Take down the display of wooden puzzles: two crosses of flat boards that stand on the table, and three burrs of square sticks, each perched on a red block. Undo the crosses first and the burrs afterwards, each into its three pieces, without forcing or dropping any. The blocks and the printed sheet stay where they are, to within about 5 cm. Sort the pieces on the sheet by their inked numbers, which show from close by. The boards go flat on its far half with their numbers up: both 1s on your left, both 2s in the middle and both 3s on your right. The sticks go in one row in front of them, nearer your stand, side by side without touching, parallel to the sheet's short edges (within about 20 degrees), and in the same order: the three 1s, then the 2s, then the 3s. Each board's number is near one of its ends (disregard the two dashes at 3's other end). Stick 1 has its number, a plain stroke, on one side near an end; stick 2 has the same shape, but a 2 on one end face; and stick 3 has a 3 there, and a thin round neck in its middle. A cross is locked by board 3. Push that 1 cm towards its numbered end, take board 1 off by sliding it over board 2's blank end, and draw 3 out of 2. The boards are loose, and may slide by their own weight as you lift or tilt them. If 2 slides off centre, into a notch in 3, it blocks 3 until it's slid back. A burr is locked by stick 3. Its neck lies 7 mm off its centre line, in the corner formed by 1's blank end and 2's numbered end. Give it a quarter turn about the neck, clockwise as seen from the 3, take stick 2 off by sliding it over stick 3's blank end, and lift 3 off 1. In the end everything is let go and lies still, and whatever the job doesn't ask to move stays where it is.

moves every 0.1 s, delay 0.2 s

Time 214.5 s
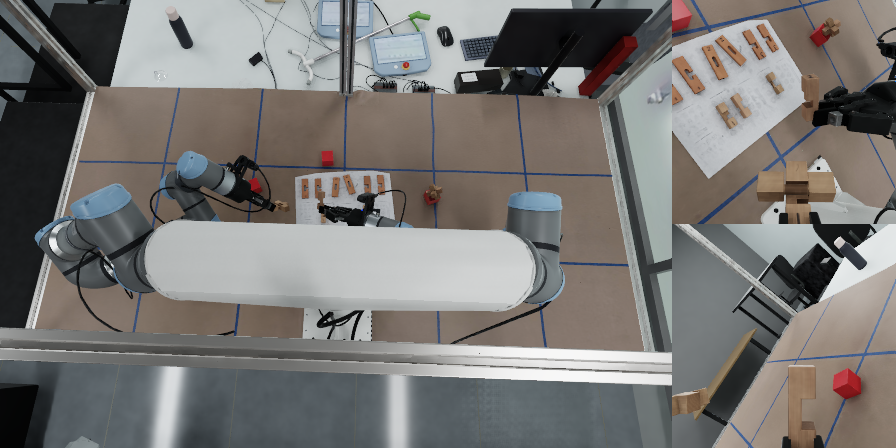C572 R489839372413529539546576546018 L450814364559580489565445448018

R495578517489502467490
R502582518488504465490
R510582518487505463490
R519581518486506462490
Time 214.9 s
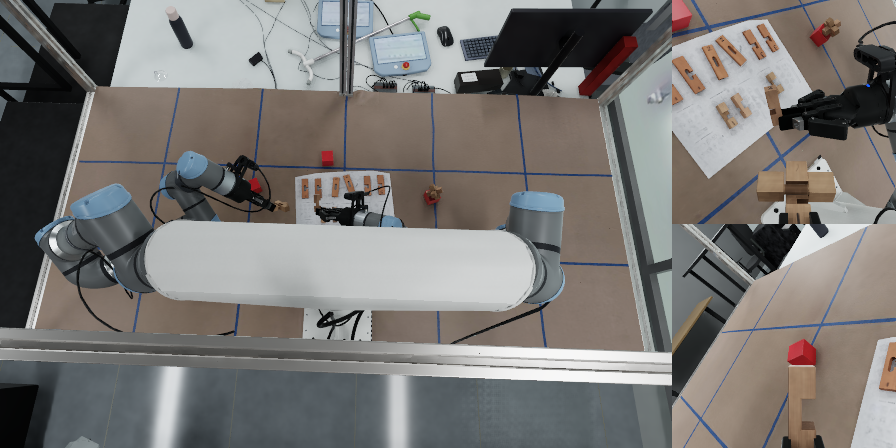C572 R486857376423553536564565540018 L450814364559580489565445448018

R528577516485507462490
R535571515485509462490
R542563513485510463490
R546554511485511465490
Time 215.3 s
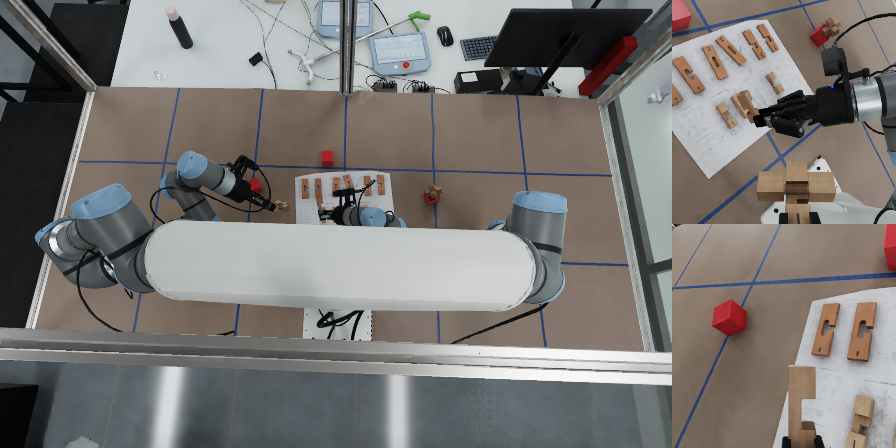C572 R489877379445578530583547529018 L450814364559580489565445448018

R548545508486511467490
R548536506487511470490
R545528504488511473490
R540521502490510477490
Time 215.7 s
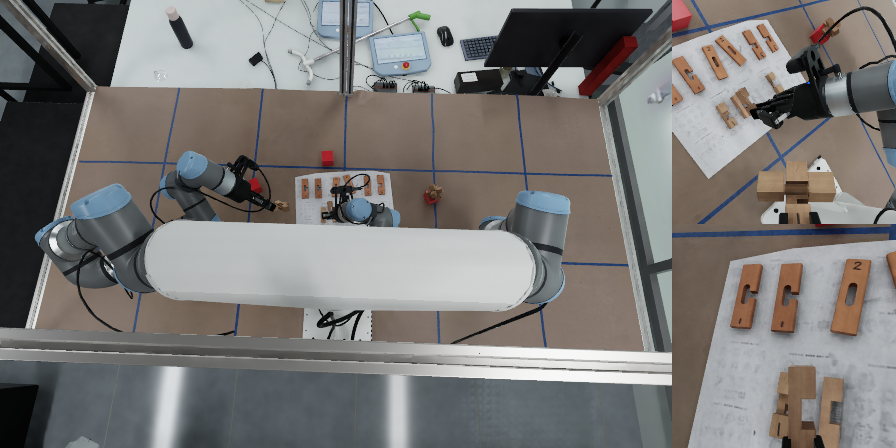C572 R499891382473594522596524517018 L450814364559580489565445448018

R534514501492508482490
R525509501494506487490
R517505500496504491490
R510503501498502495490
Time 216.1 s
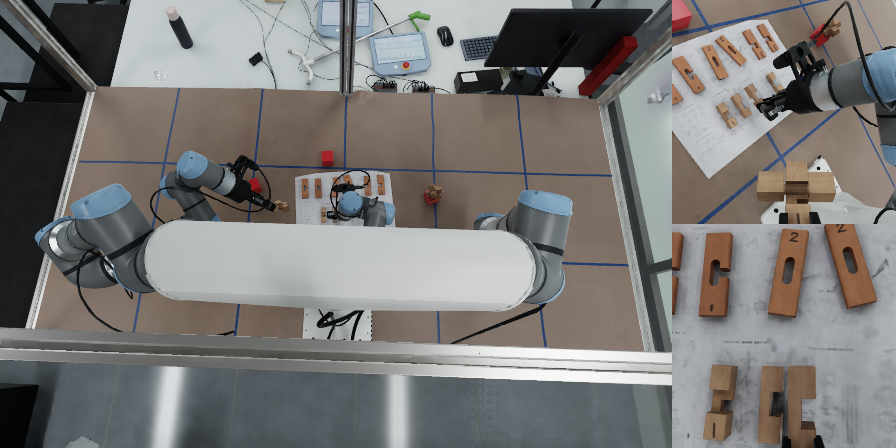C572 R509897382493599514600506508018 L450814364559580489565445448018

R505501501499501497490
R503501501
hold
hold
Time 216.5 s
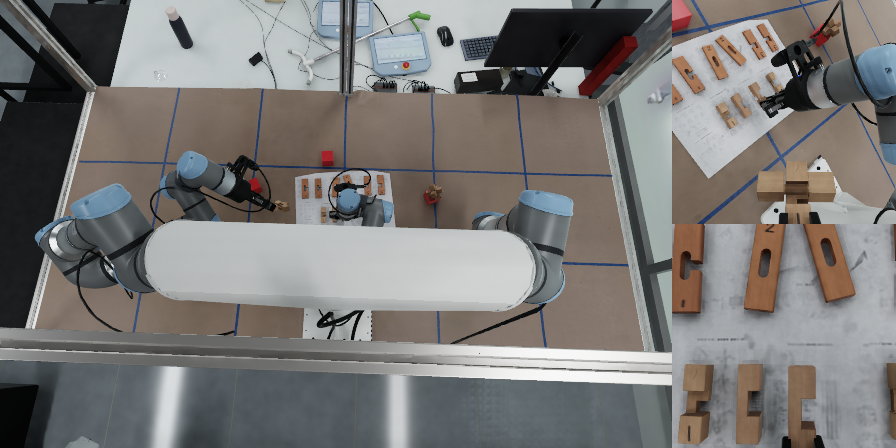C572 R512897382499599512600500505018 L450814364559580489565445448018

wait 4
R499505499
R499511499500500502490
R499517499
R499519499
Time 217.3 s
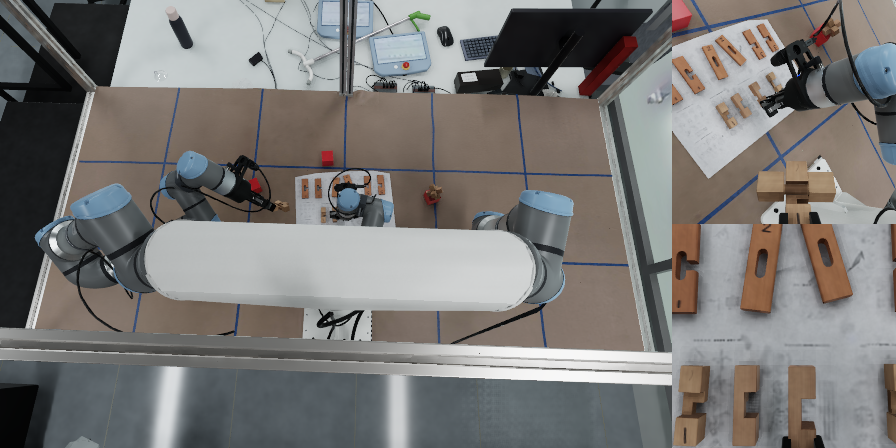C572 R512898382500599511600500505018 L450814364559580489565444448018

R500520498
R501518498
R501514498
R501511498
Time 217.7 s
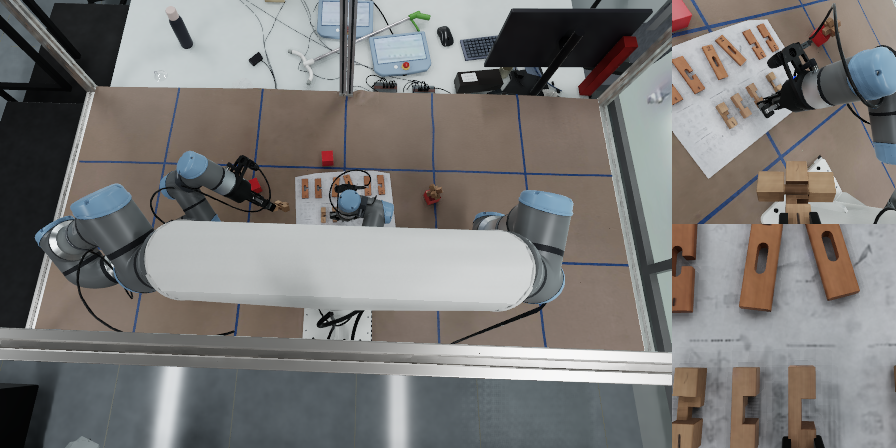C572 R512902382498599512600501505018 L450814364559580489565444448018

R500507498
R500505498
R500503498500500501514
R500502499500500501511
